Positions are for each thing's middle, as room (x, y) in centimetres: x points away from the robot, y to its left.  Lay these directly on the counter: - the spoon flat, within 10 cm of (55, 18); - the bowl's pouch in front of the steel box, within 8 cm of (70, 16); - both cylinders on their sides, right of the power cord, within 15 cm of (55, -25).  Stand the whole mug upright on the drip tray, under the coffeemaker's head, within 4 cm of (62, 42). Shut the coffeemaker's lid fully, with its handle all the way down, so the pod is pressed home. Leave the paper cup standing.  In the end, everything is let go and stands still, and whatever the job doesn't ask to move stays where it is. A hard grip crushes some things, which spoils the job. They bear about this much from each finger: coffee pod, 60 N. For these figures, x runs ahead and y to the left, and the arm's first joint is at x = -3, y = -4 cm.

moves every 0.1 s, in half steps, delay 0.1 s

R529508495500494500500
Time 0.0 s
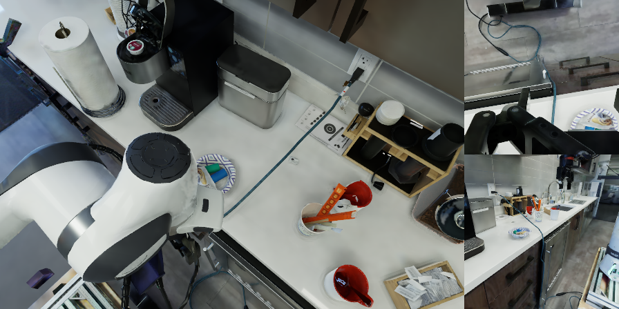C563 R468658282487599495434495575088e396595197

R557514488498486502500
R568516486498484502500
R586518485498480502492
R596516487498478500492
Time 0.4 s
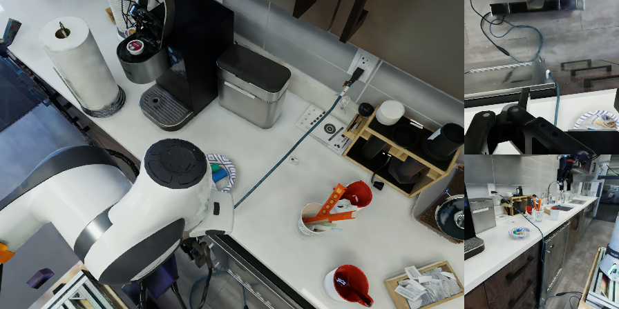C563 R473660280486599494430494571087e399594199

R604516486496476499493
R583510490496482499500
R587510491496480499495
R591510490496478499495
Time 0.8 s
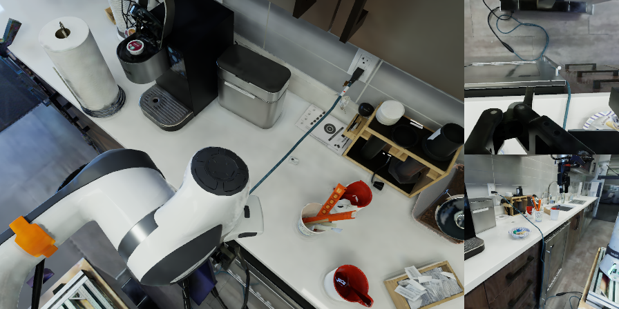C563 R484664277486599492424494564080e405592203

R604512486498476498500
R585508489498482500500
R590510488498480500500
R594510486496478499500
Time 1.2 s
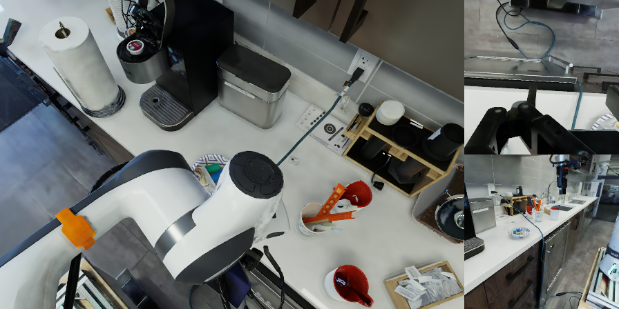C563 R495667276486598490418494557074e411591209

R604512484496476497500
R586510487496482497500
R590512488496480499491
R594512486496478499491
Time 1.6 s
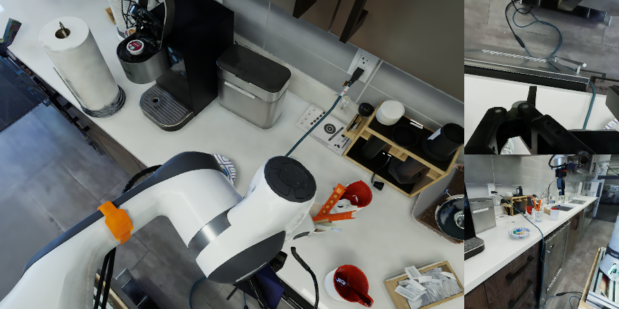C563 R506669273487598487413495549074e418590214

R607512482496476499493
R588508485496482497500
R592510486496480499500
R596512485496478499500
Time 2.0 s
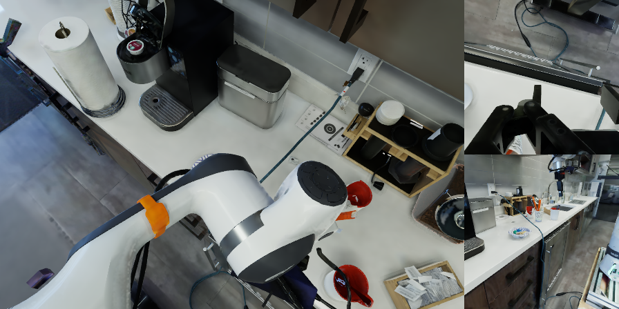C563 R517672271487598485409494540065e425591220

R607514482496476499500
R590510486496482497500
R592512484496480497491
R596510485496478497491
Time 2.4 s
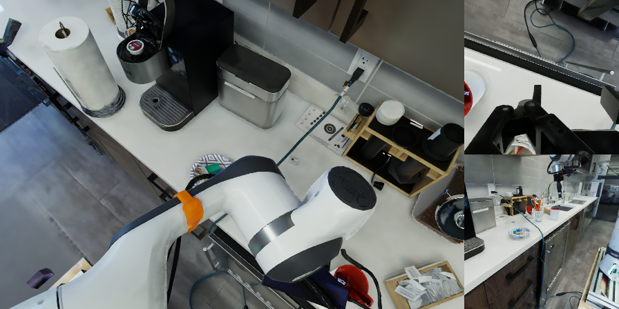C563 R529675269488598483405494531065e432593226

R607512482496476499493
R588508485496480499500
R594510484496480499496
R598512487496478499500
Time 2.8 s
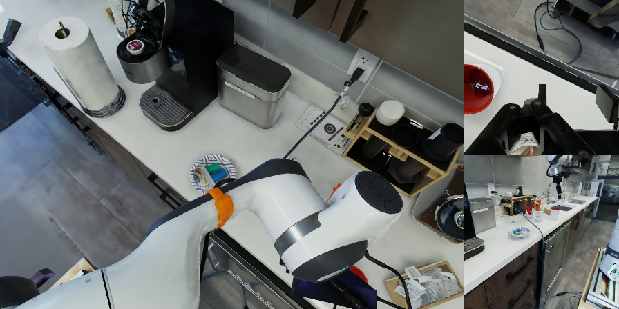C563 R540678266489597480403494522056e439595231

R608514485496476499495
R590510488498482498500
R592512488498482498488
R595512489498480500488
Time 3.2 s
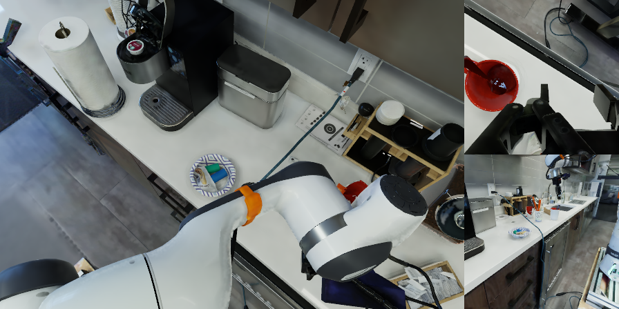C563 R551681264491597477401494513052e446599236

R606512486500476500488
R589510491500480500500
R591512492500480500500
R590512494500480500500
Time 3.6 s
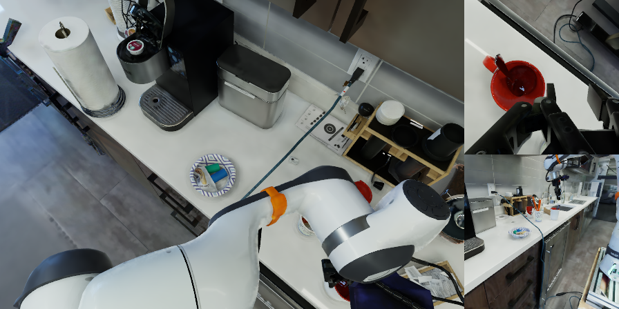C563 R562683261493596475400494503040e454604240

R590512494502480500500
R586510495502482500500
R576508495502484502500
R563506499502488502500
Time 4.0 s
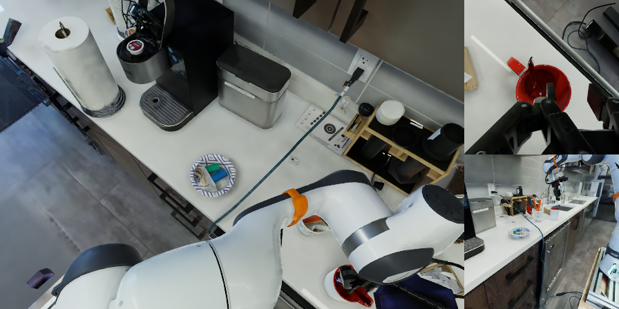C563 R573686259496596473400494494040e461610243

R551502501502490502500
R542500503504492503500
R534496504504492503500
R530496503504492503500
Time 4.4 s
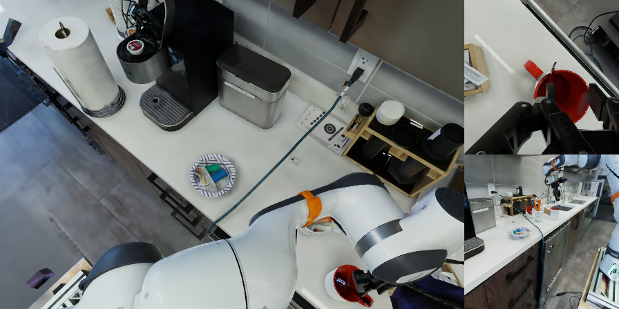C563 R580688258497596472401494489040e467616244

R528496503504494503500
R526496505504494503500
R524496504504494503500
R517496505504496503500
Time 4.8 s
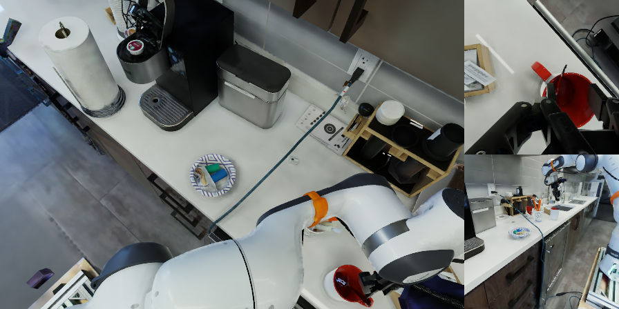C563 R583688257497596471401493487040e470618245

R511494506
R507494505
R505492505
R505492505506498501500
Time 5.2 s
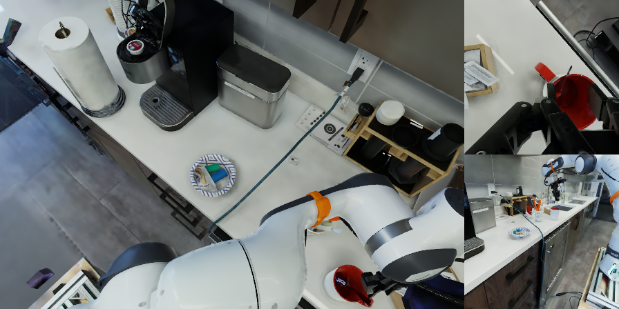C563 R584689257497596471401493486040e471620245

R506494503
R504496503
hold
hold
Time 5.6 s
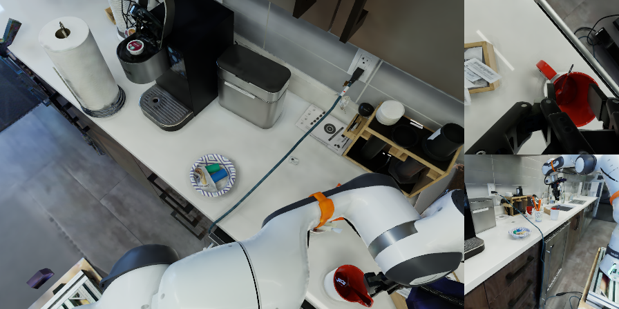C563 R585688258497596473401493485040e472620244

hold
hold
hold
hold
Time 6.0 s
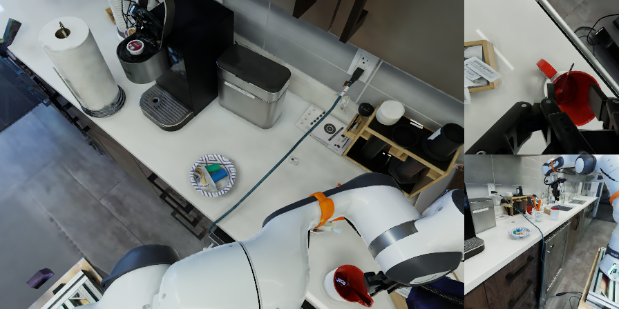C563 R585688258497596473401493485040e472621244

hold
R497510493499508504500
R496522487497516508500
R497538481496524511500
R500550476494532513500
R504554478495526507500
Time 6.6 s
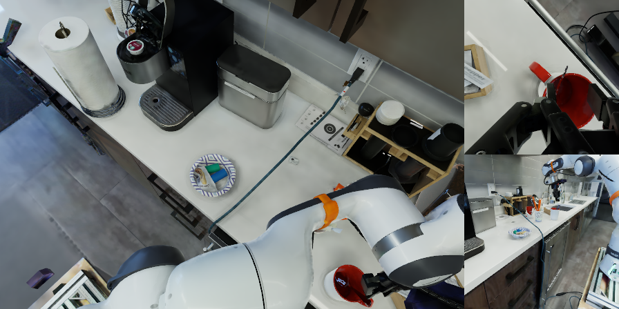C563 R583691256490596473401487491040e474623244

R507550483495518503500
R504540489496510499500
R501528492498508498500
R503518496499506496500
